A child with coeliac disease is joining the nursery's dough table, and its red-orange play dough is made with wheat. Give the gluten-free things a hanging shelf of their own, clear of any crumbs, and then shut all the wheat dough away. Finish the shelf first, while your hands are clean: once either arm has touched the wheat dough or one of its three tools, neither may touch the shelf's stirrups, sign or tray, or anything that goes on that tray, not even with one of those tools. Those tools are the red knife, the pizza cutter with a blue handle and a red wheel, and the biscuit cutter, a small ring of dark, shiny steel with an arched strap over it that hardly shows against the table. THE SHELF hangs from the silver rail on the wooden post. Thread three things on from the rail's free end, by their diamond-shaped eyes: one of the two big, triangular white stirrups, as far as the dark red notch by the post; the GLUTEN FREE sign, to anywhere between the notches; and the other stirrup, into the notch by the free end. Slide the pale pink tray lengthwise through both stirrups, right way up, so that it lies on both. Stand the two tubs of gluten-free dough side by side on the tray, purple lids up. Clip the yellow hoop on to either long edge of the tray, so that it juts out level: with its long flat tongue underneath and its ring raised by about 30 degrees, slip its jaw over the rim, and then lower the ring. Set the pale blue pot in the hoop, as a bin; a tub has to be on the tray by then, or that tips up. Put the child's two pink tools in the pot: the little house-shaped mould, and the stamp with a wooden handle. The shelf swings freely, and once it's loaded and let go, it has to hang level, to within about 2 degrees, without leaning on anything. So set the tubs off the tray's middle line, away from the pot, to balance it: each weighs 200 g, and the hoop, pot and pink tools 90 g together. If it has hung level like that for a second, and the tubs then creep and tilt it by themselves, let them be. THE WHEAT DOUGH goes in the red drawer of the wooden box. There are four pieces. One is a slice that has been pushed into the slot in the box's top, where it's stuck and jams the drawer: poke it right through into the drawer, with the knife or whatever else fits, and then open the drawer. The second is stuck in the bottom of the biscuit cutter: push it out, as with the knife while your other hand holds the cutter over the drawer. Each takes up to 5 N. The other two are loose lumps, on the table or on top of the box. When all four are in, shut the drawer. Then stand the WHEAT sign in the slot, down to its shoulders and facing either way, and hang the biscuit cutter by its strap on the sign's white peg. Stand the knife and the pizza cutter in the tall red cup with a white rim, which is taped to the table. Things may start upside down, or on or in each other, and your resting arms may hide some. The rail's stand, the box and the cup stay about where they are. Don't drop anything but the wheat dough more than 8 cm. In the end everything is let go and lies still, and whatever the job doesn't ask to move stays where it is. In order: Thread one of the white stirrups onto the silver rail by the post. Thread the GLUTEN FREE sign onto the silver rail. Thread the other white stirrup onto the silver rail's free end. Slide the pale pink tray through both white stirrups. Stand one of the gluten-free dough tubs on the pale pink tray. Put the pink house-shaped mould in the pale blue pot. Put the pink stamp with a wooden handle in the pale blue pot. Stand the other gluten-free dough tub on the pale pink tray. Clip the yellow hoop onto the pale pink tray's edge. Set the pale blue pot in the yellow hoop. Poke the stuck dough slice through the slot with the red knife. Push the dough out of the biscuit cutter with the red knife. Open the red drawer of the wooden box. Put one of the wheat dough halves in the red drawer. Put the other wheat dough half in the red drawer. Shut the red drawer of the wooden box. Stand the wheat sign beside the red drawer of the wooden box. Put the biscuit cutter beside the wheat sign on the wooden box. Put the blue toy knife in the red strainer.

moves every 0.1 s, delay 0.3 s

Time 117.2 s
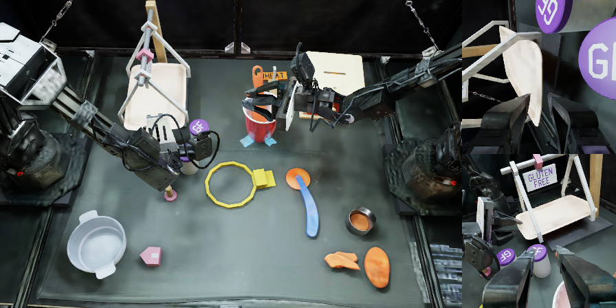C558 R512658386405512528530520593022 L460682381478549584495413549022

L507488479495502503512
L508490480491504506512
L511491483486506507514
L513490484483507507509
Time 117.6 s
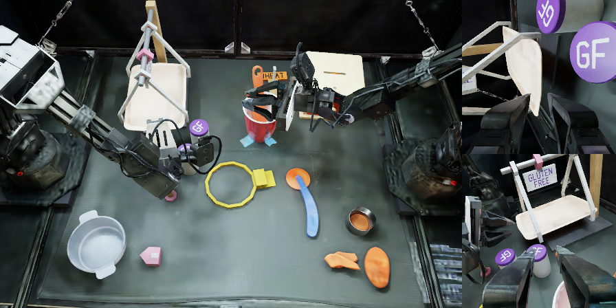C558 R512658386405512528530520593022 L461679374478550584497414551027

L516491486481508507513
L519493489480509507509
L520494492480508507513
L521494494481508507509
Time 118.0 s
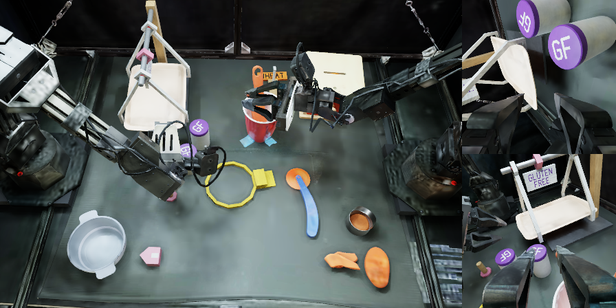C558 R512658386405512528530520593022 L465677368479562576513425565044

L522495495481508506510
L523496495481509506506
L523498496481509506500
L521500497482508506500
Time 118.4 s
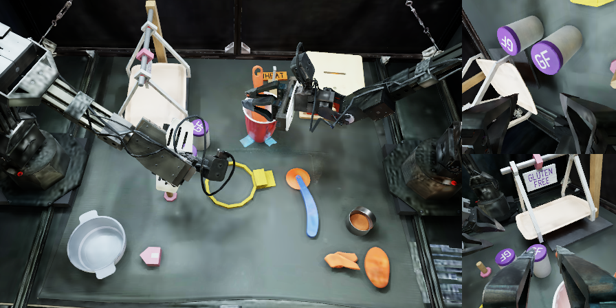C558 R512658386405512528530520593022 L471676365478575563530444577059

L515501499487505504500
L513501500488505504500
L512501500488505505500
L513501500488505504500
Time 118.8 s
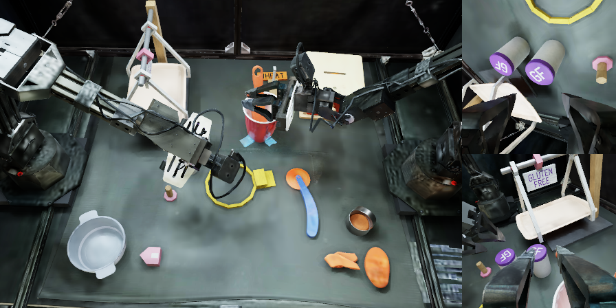C558 R512658386405512528530520593022 L477676364477584549542463583062

L509500501492503502500
L508500501490504504500
L509501500486507507500
L508500502488505505500
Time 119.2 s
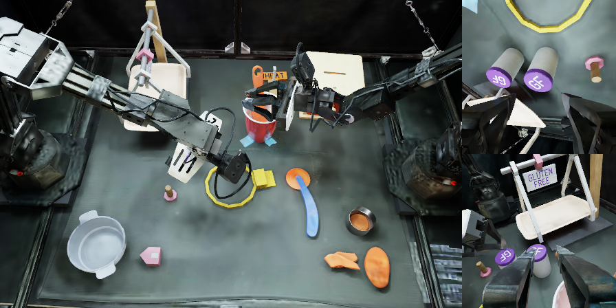C558 R512658386405512528530520593022 L480677364474588540549476584062

L506500503489504504500
L504500501488505505500
L504500501491504504500
L504498502494502502500
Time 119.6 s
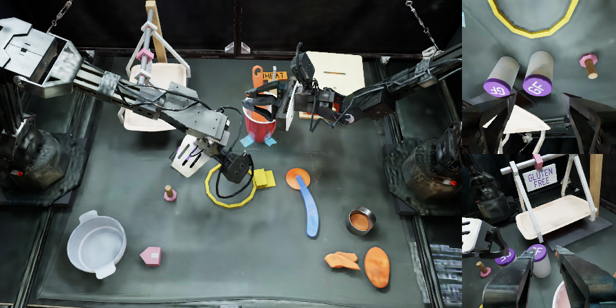C558 R512658386405512528530520593022 L481678364469590530556492582062

L504497501497501500500
L504497501
L504497500
L504497500
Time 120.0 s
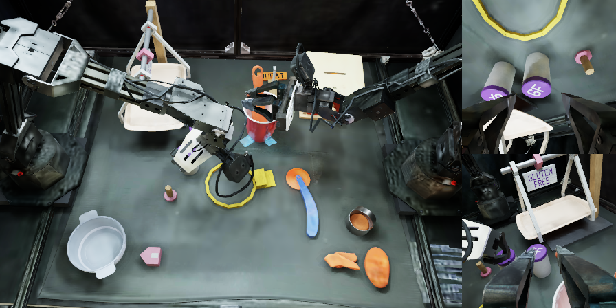C558 R512658386405512528530520593022 L481679364466591525559500580062

L502498501
L502499501
hold
hold
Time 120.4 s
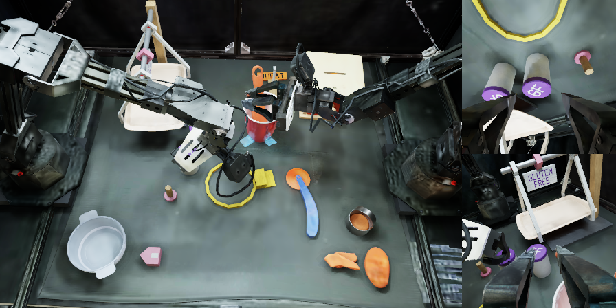C558 R512658386405512528530520593022 L482679364466591524560501580062

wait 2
R506493499 L503498508500498500500
R512488497 L506498517500496499500
R520479495 L509498528500493499500
R526474494 L511500535501491500500
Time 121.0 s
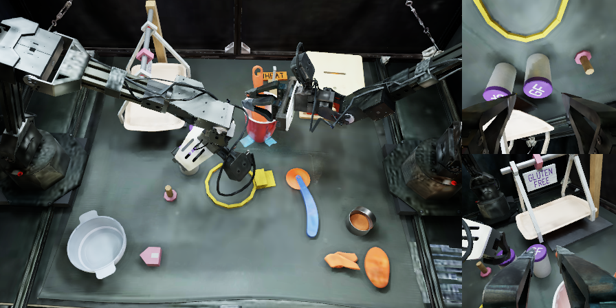C558 R512657386405512528530520593022 L483678364467591524560501580062

R528474493500500498500 L511500535501491500500
R520484496 L507500524501494501500
R517489497 L505501515500496501500
R516491497 L504501510
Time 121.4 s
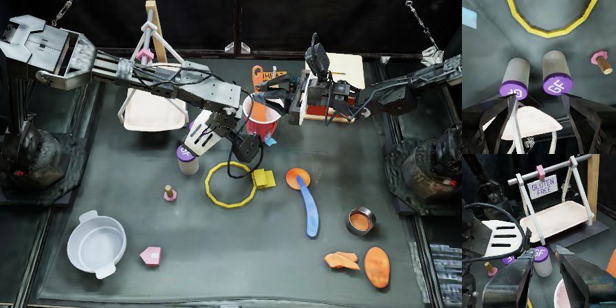C558 R521646384404511527529520594022 L487678376466592520550500586062

R516489497 L503502509500498501500
R513492498 L502501509
R511495498 L502502507500498501500
R509498499 L502502505
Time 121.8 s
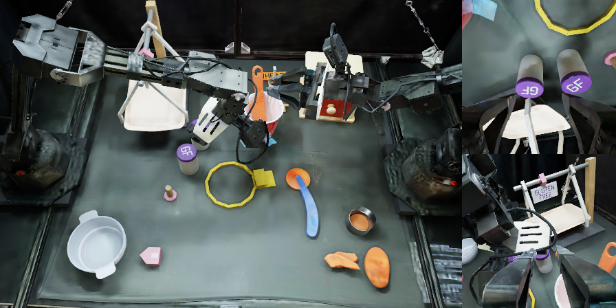C558 R526642382405512527529520594022 L488678380464592519548500588062

R507499499 L501501504500499500500
R506499499 L500501503
R506499499
R506499499
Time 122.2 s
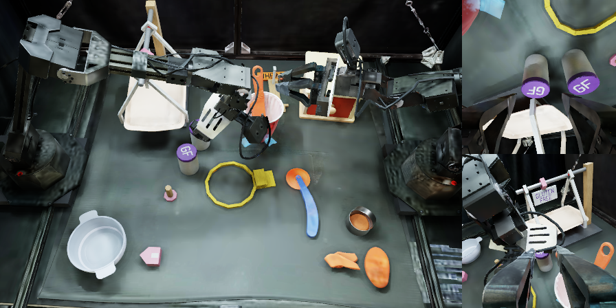C558 R529638382405511527529520594022 L489678382464591518546501589062

R504501499
R502503500
R500504501
R500505500
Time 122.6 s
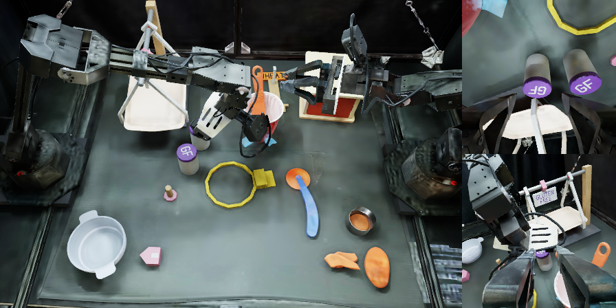C558 R531637381405511528529520594022 L489678382464591518546501589062

R500505501
R500505501
R499504501
R499504501
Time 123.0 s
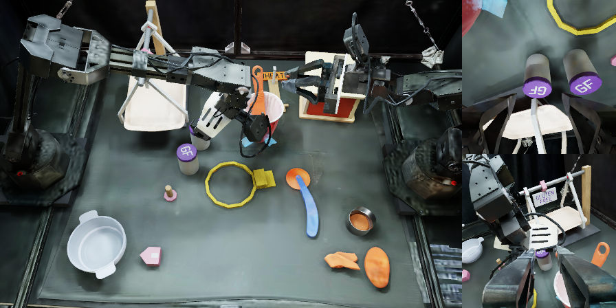C558 R532637381405512528529520594022 L489678382464591518546501589062

R499503501
hold
hold
hold
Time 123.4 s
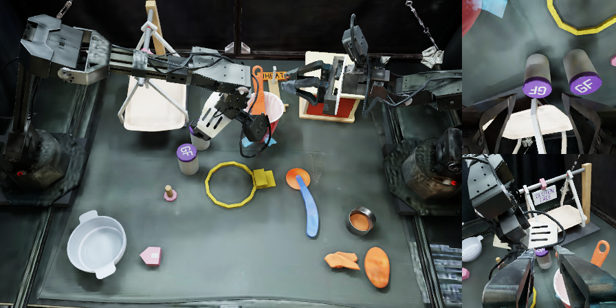C558 R531638381405513527530519594022 L489678382464591518546501589062

hold
L499504501
L497509502
L495514503
L494515504
L494513504
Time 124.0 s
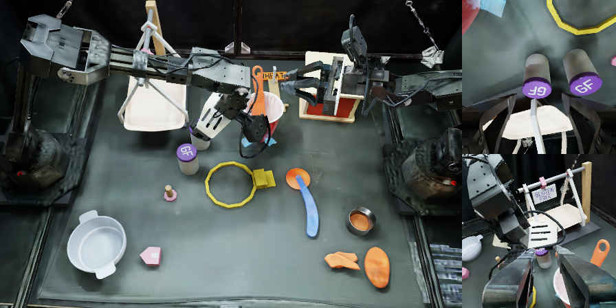C558 R531638381405513527530519594022 L488680382464591518546501589062

L496512504
L497507503
L498505503
L497506502
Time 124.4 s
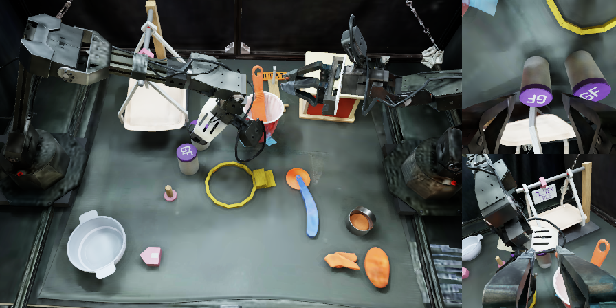C558 R531638381405513527530519594022 L486685383464591518547501588062

L497507502
L497507502
L498505502
L498504502
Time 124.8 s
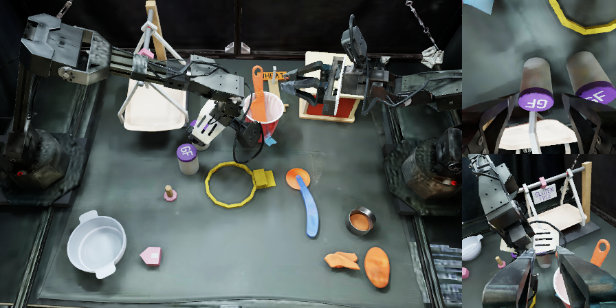C558 R531638381405513527530519594022 L485687384464591518547501588062

L499502502
L499502501
hold
hold
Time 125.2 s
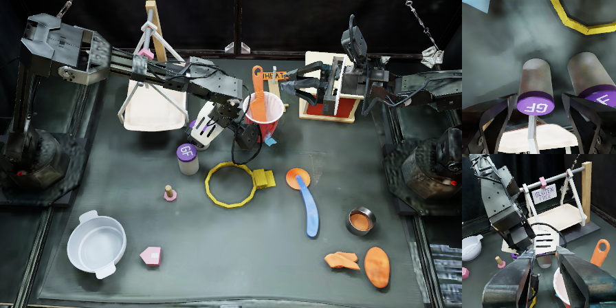C558 R531638381405513527530519594022 L485688384464591518547501588062

hold
hold
hold
hold
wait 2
